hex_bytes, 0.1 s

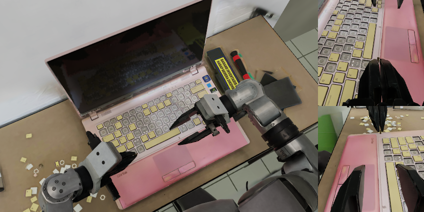R 42 585 173, -85 30 -43, -45 0 89, 34. L -59 592 127, 72 50 47, 55 0 -84, 1. Camera 671, 0 92 38, 100 0 0

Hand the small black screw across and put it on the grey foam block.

7F47F486B8297DB80793182A81485F7FF7F57F9FFF
